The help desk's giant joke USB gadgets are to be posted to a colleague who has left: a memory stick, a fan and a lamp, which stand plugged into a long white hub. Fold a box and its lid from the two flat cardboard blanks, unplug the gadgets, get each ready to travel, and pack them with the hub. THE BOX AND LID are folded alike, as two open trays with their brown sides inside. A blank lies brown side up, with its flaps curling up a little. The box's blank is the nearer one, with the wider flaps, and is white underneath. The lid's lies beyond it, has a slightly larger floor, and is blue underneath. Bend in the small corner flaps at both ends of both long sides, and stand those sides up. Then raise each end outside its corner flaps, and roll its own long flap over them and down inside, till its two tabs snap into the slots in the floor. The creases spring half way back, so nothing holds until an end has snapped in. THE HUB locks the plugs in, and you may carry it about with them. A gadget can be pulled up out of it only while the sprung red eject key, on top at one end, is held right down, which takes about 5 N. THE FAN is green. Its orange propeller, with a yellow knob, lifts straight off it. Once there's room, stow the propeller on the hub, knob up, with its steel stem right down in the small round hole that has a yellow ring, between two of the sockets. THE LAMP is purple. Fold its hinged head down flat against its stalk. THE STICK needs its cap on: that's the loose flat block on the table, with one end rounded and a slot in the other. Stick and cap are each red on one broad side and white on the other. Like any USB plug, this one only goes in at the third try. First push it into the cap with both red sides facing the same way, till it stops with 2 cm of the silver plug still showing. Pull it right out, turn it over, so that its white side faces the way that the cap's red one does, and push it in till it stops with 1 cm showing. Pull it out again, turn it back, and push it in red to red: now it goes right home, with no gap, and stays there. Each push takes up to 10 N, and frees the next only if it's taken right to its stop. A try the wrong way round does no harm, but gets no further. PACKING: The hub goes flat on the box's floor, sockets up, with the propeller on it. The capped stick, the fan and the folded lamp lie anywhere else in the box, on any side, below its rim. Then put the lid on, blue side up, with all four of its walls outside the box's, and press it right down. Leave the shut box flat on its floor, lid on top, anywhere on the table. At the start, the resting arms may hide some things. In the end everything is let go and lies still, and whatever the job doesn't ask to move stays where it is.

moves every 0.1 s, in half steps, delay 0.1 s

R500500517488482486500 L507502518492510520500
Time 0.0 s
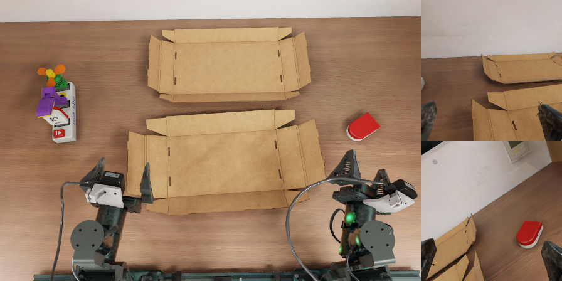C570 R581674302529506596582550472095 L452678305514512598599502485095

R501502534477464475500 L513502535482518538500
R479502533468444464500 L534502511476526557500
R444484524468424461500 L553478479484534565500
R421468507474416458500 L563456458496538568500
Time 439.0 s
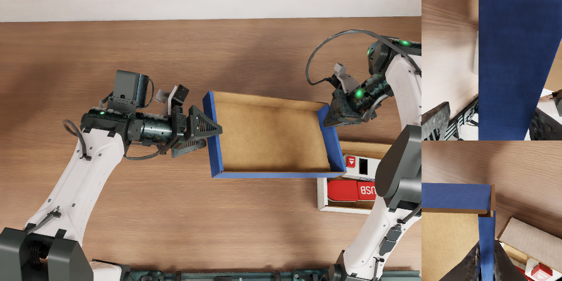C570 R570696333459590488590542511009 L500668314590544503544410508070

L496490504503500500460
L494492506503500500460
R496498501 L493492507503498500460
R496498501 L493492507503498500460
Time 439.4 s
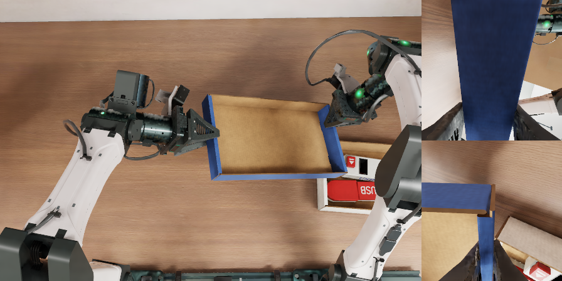C570 R570696333460591488591541511009 L500668314590544502543410508043

R496498501 L493492507503498500460
R496498501 L493492507
R496498501 L493492507
R496498501 L493492507
R496498501 L493492507
R496498501 L494492506
L494492506
L494492506
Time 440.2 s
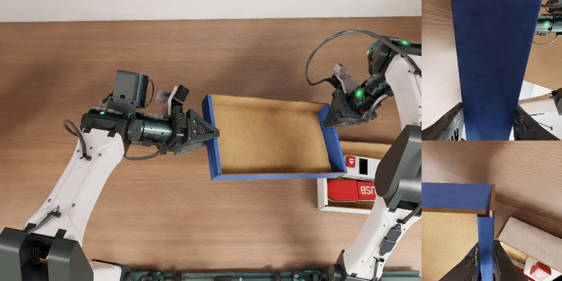C570 R570696333460591488590541511009 L500668314590543502543410507043

L496492507
L496492507
L494492506
L496492507
L496492507
L496494507
L496494507
L496494507
L497492506
L497494506
L497494506
L497494506
L497494506
L497494506
L497494506
L496494504
L496494504
L497494506
L497496506
R500500500500500500528 L497496506
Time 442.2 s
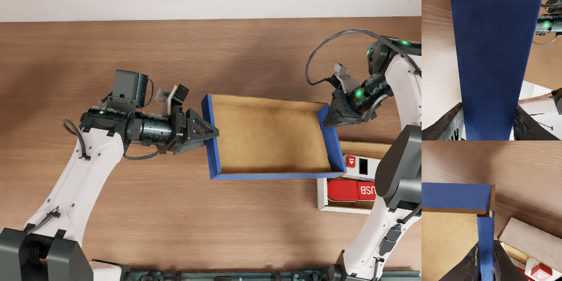C570 R570696333459591488590542511009 L500667314590544502543410507043

R500500500500500500528 L497496503
R504504499499498496519 L500496503
R518510495498496487500 L508492497
R524512495498496482500 L510492496
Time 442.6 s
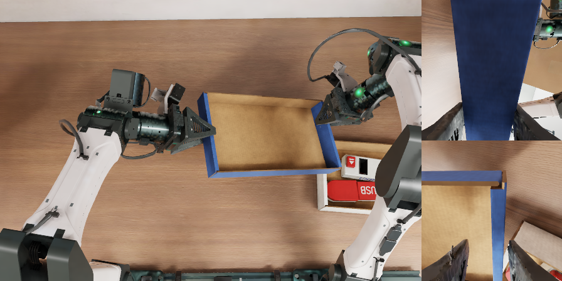C570 R567694334452587490587549509035 L498668315589545505545411508043

R527514495497494480500 L510490496
R538494498511502480500 L510490496
R547474503525508483500 L511490494500504497490
R558456500535514484500 L510490496500504497490
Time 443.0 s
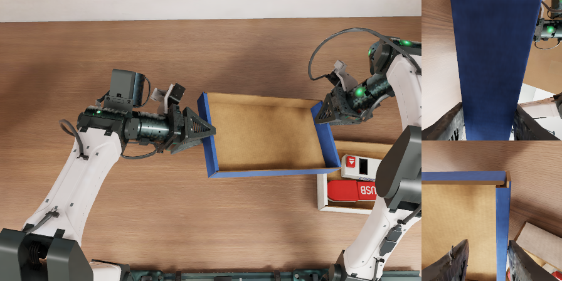C570 R567693335450587494586550509035 L498668315589545505545411508043

R561448492535516484500 L510490496501504496490
R566468478529516484500 L511490494500504494490
R570486468522516483500 L510490493500504494490
R580508452511514480494 L510492493500506494490
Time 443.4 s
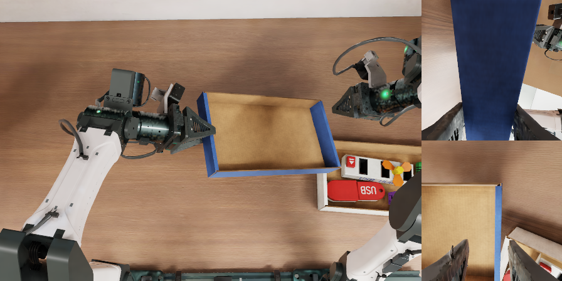C570 R576679334451584523587548511035 L498668315589546505545411508043

R587522442502510477494 L511490494500506494490
R584530442500504475500 L511490494500506494490
R585532441498502473500 L511488494501506496490
R585532438497500472500 L513488493503506494490
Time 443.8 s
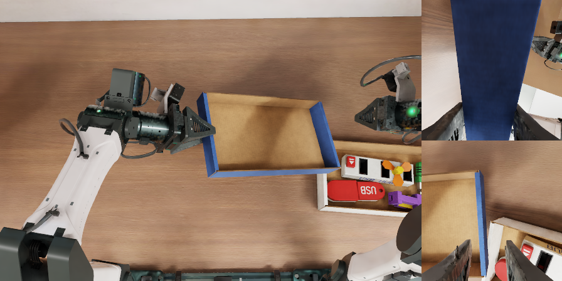C570 R585678328453583530588547505030 L498668315589546505546411509043

R591530435497500472500 L511488494503506494490
R567532448494498475500 L511490494503506494490
R566534444492496473491 L511490494503506494490
R568534435491498475491 L511490494503506494490
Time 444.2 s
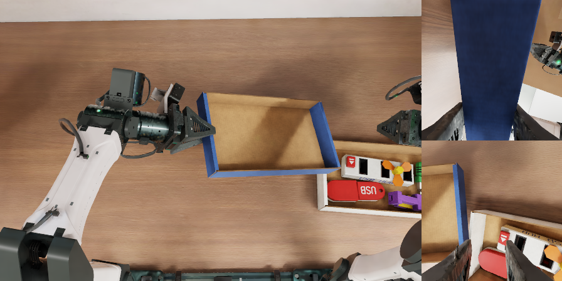C570 R595678322458583537590543504028 L498668315589546505546411509043

R584534425491500475500 L511490494503506494490
R564532439490498476500 L511490494503506494490
R561534440487496476495 L511490494503504494490
R565534432487498476495 L511490494503504494490
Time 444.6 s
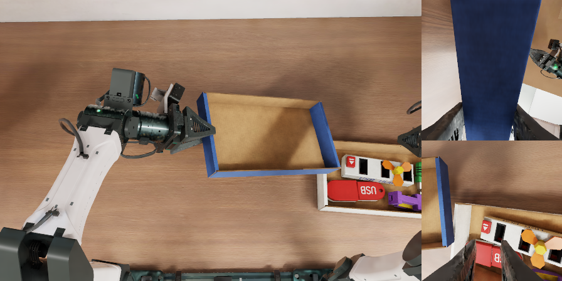C570 R605677315463583541592540502021 L498668315589546505545411509043

R581534422487500476500 L510492493501504496490
R560534435485498478500 L507494490
R557534435485496478495 L506494491
R565534430487496479495 L507494493
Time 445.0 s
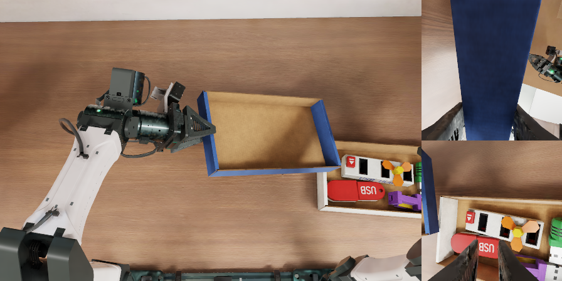C570 R614677309468583545593536499017 L498668316589545505545411507043

R576534418487500479500 L508494491
R557534435484496482500 L508494491
R556534440483494483500 L508494491
R563534435483496483500 L507494493
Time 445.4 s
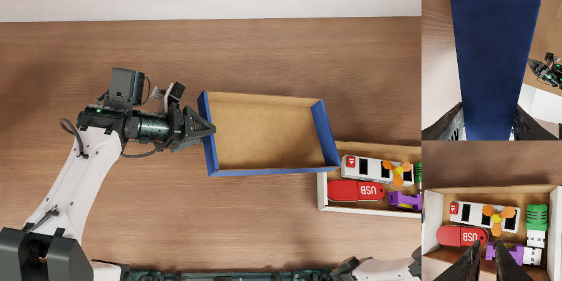C570 R623677301474583549595532496014 L498668316589545505545411507043

R582534426484500482500 L506494491
R563532441484496485500 L506494491
R561532442484494485494 L508494491
R567530437486496486494 L508494491
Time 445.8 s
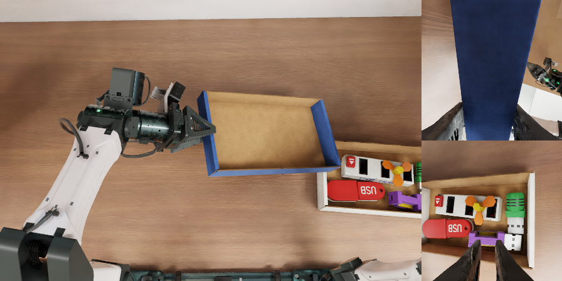C570 R632678294479583551596529493011 L498668316589545505545411507043

R575532431486498486500 L508494491
R558532442484496488500 L506494491
R549532450483494489496 L506494491
R543530453481494490500 L508494491
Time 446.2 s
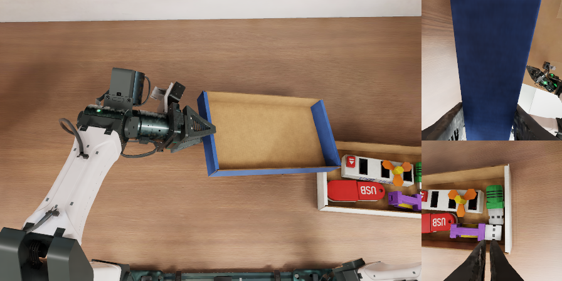C570 R641678287484583554596525491003 L498668316589545505545411507043

R544532451483496492500 L508494491
R537534453481496493500 L508494491
R533534457481496493500 L507494493
R529534461480496495500 L506494491
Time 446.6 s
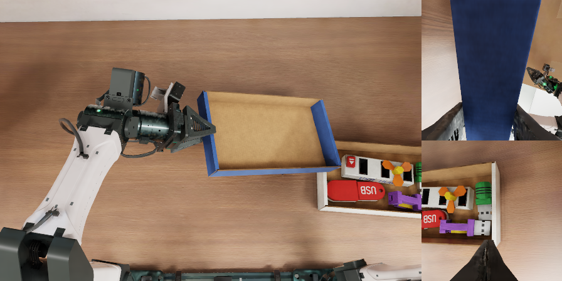C570 R646678283487582555597523489000 L498668316589545505545411507043

R525534463482496496500 L507494493
R523534464482496496500 L508494491
R523534464482496496500 L508494491
R523534464480496498500 L508494491
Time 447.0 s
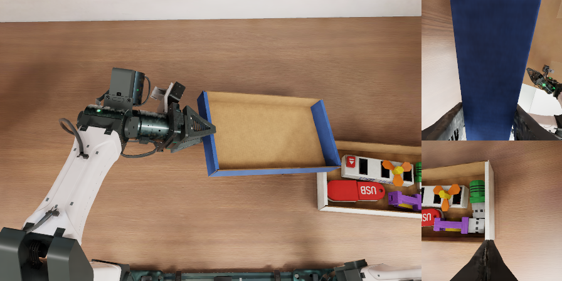C570 R649677281489582556597521489000 L498668316589545505545411507043

R519534466480496498500 L507494493
R514536469480494498500 L506494491
R511534472480494498500 L507494493
R509534473479494499500 L508494491
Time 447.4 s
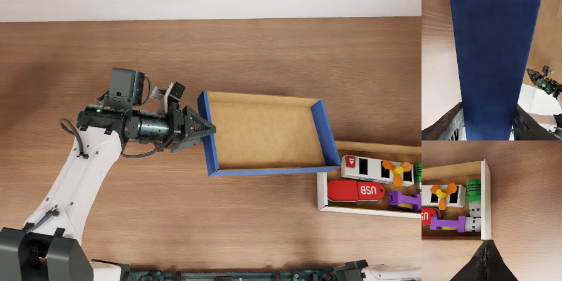C570 R650677280489582556597521489000 L498668316589545505545411507043

R509536473479496499500 L508494491
R511536474479496499500 L506494491
R509536473479496499500 L506494491
R509536473479496499500 L508494491
R509536473479496499500 L508494491
R509536473479496499500 L508494491
R509536473479496499500 L506494491
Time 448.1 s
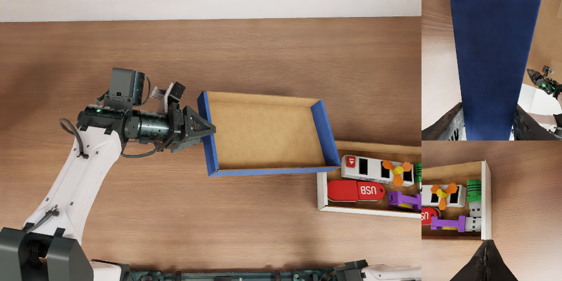C570 R650677280489582557597521489000 L498668316589545505545411507043

R509534473477496498500 L506494491
R507526476480496498500 L507494493
R505516480484498496500 L508494491
R504512484487498496500 L508494491
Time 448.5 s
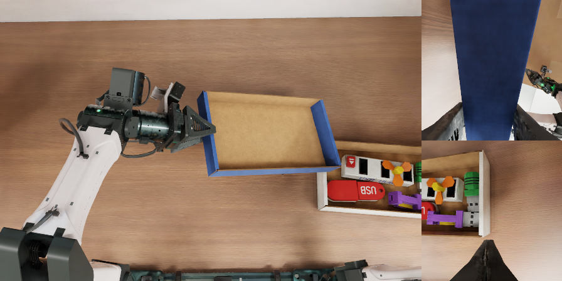C570 R651680279487584553597521489000 L498668316589545505545411507043

R504512484489498497500 L508494491
R503512486489498497500 L507494493
R503512486489498497500 L506494491
R503512486489498497500 L506494491
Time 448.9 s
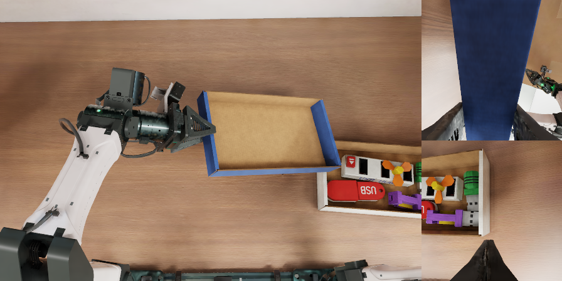C570 R651680279487584553597521490000 L498668316589545505545411507043

R503512486489500497500 L508494491
R503512486489500497500 L508494491
R503512486489500497500 L508494491
R503512486489500497500 L507494493
R503512486489500497500 L506494491
R503510489490500499500 L506494491
R500508492493500499500 L508494491
R500504494 L508494491
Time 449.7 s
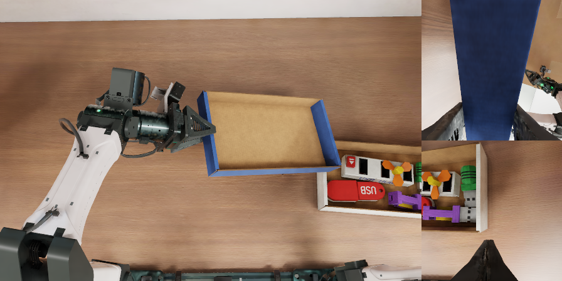C570 R651681277488586550597520489000 L498668316589545505545411507043

R499504499 L508494491
L507494493
L506494491
L507494493
L508494491
L508494491
L507494490
L503476491500506486490
R496502499 L500458492500508477490
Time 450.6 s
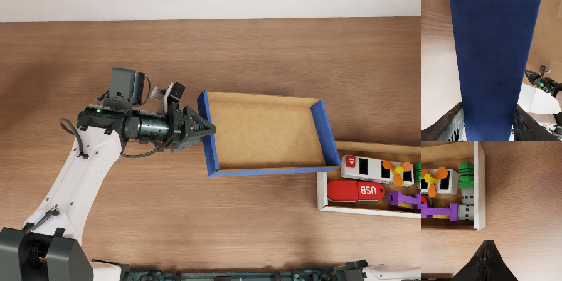C570 R652682277489587549598519489000 L499668316589545505545411507043

L510458493532518475490
L520464494563524478490
L528480485583530483490
L532494467585532487490
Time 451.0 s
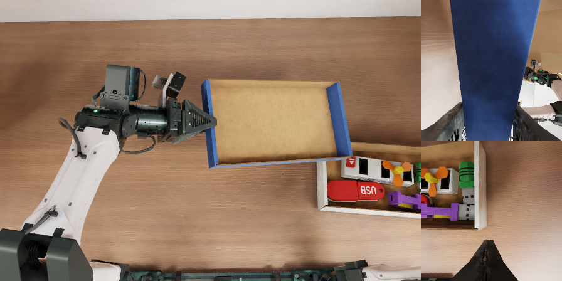C570 R651682277488587548597519489000 L500662319594535508535408484043

L536498465589534489490
L538502464590536490490
L540504464590534490490
L543506464593534490490
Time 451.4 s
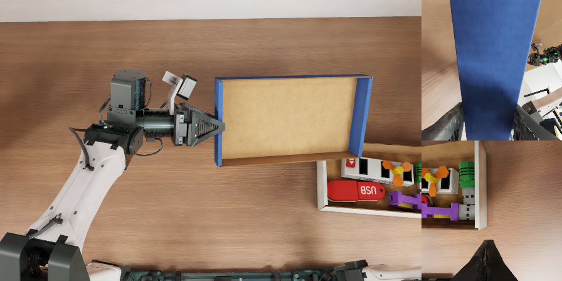C570 R651682277488587548597519489000 L506660318597523508522432430043

L546510464592534491490
L545518465590534493490
L548528471592528494490
L548536474592524497490
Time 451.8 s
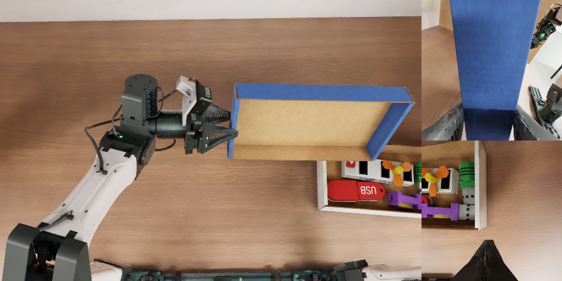C570 R651682277488587548597519489000 L512658316599515503507473404043

L550540474590518498490
L551540479596512498490
L559544485596506498490
L566550489596502498490
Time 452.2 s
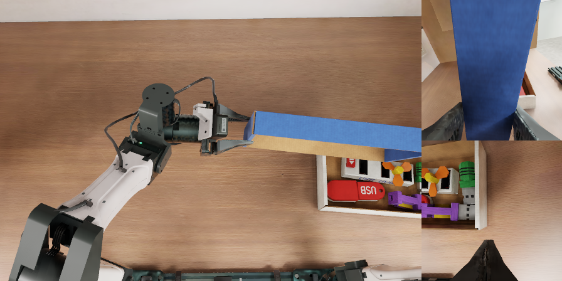C570 R651682277488587548597519489000 L522660313600509498495534406043

L569552492596500498490
L569554495596498498490
L573552496599496498490
L579550496602496498490
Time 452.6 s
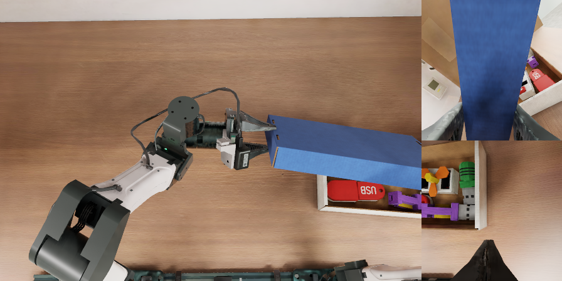C570 R651682277488587548598519489000 L533665311600506497493573431043

L588544498600496497490
L591534504600496494490
L596528507572494495490
L601532505541492498490
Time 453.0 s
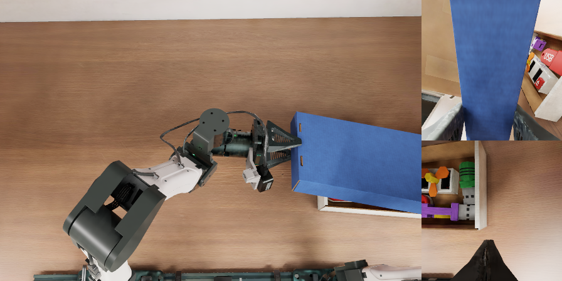C570 R651682277488587548598519489000 L549673308600505494493598479043

L606536502520490500490
L609538502508488500490
L586544506504488499490
L561550509501486499490
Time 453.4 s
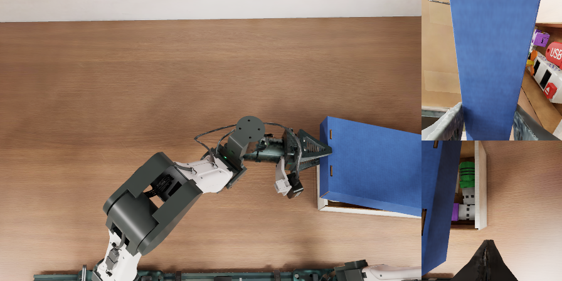C570 R651682277488587548598519489000 L565679306600506493493599488043

L531554511499488501490
L516556512499488501490
L509534508499490499490
L509516506497492500490
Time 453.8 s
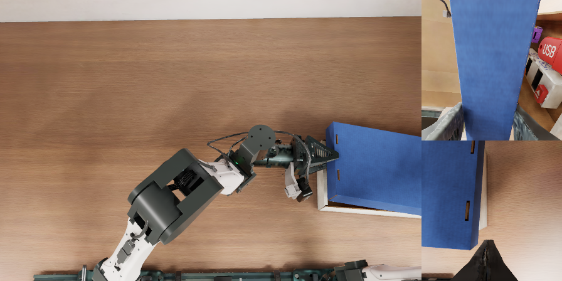C570 R651682277488587548598519489000 L569688307600506496494599489043

L509504503497494500490
L509502503497494500490
L507502501497494500490
L507504501497494500490
L507504501497494500490
L507504501497494500490
L507504501497494500490
L507504501497494500490
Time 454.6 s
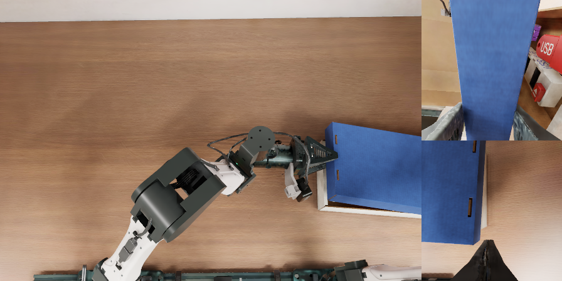C570 R651682277488587548598519489000 L570689308600505497494599489043

L504504501496494501490
hold
hold
hold
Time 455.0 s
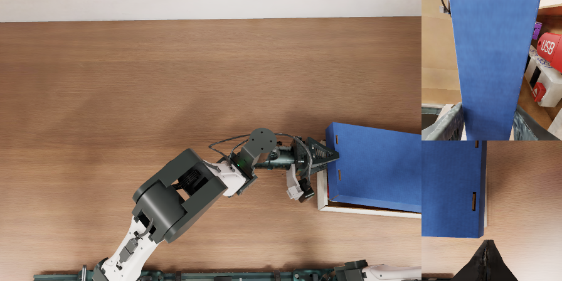C570 R651682277488587548598519489000 L570689308600506499494599489043

hold
hold
hold
hold
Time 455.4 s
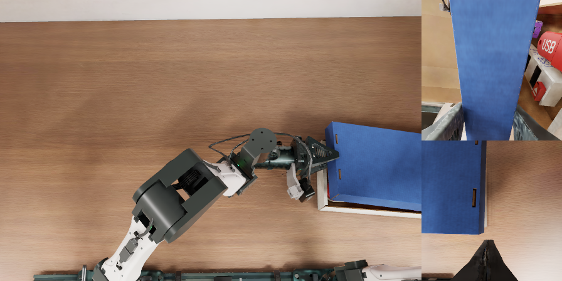C570 R651682277488587548598519489000 L570689308600506499494599488043

hold
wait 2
L501506499500500497490
L503510500500500494490
L504518501500500492490
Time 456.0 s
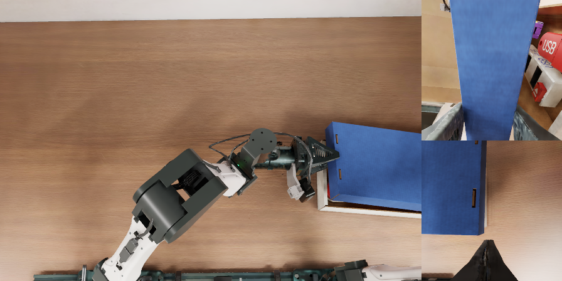C570 R651682277488587548598519489000 L570689308600504499496599488043

L506530506497500492490
L504532507497500494490
L504528507
L504510507
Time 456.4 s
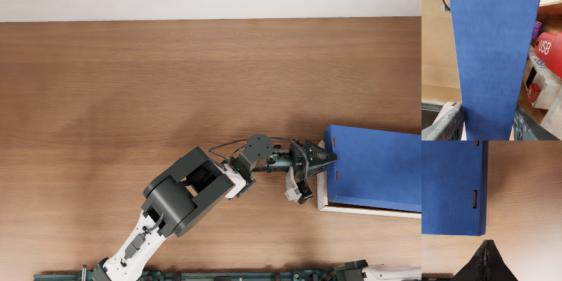C570 R651682277488587548598519489000 L571694308600501499499599487043

L504504507
L503506506
L503510506
L503516506
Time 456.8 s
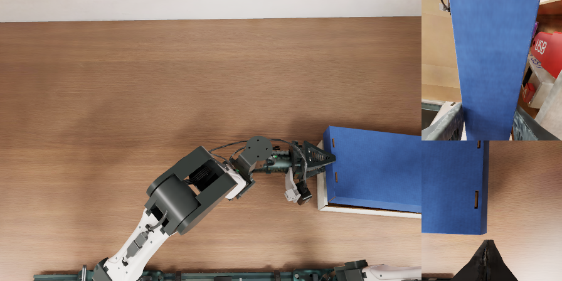C570 R651682277488587548598519489000 L570695308600501499499599487043

L503516506
L502512507
L502506507
L504500507
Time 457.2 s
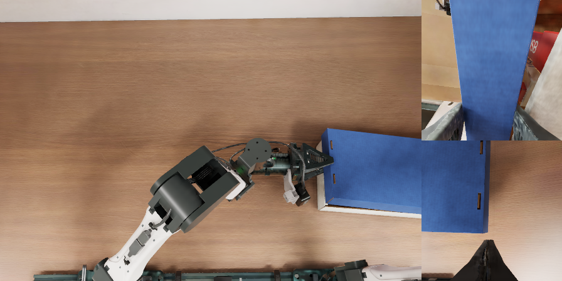C570 R651682277488587548598519489000 L570698308600501499499599486043

L503498508
L502500507
L502500507
L502500507
L502500507
L502498507
L502498507
L502500507
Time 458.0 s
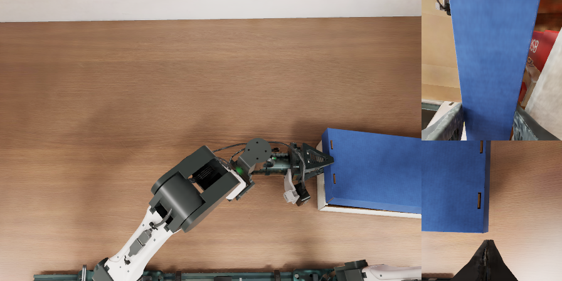C570 R651682277488587548598519489000 L570698308600500499500599487043

L502498507
L503498506
L503498506
L502498507
L500500506
L500500506
L500500506
L500500506
L500500506
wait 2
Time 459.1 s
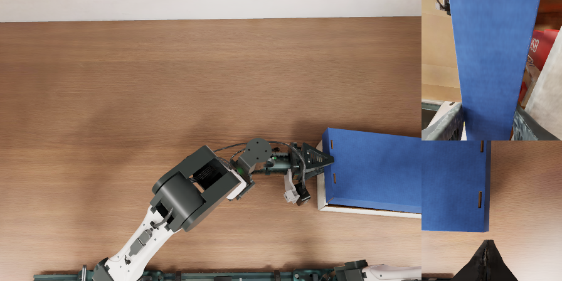C570 R651682277488587548598519489000 L571698308600500499500599487043

hold
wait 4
L500500492
L497500483
L494504477
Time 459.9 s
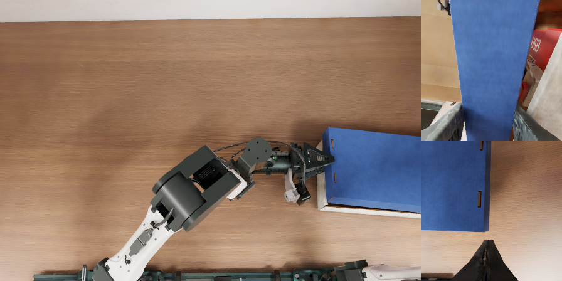C570 R651682277488587548598519489000 L571698308600499499501599488043

L492508470
L492512465
L492508465
L491502472
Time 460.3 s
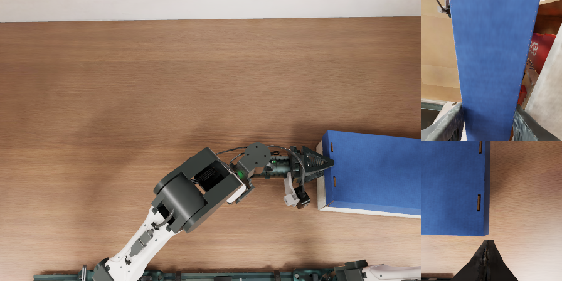C570 R651682277488587548598519489000 L570698306600498501502599488043

L493502476
L487502476
L481502476
L483502478497504503490
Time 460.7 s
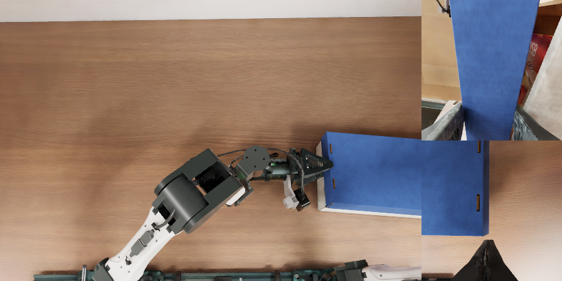C570 R651682277488587548598519489000 L570699305600498502503599489043

L480502478496504504490
L476502479496506504490
L476502479496506504490
L483500478496508504490
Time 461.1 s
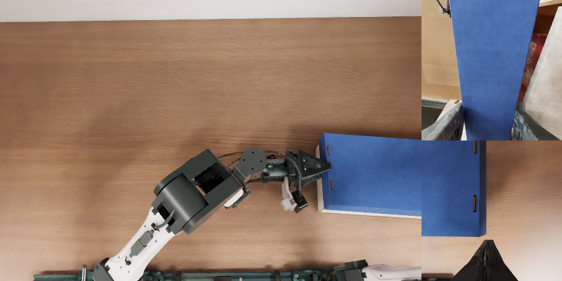C570 R651682277488587548598519489000 L568699304600498503502599489043

L487496479497508503490
L488496478499508504490
L488496478502508507490
L488496478504508507490
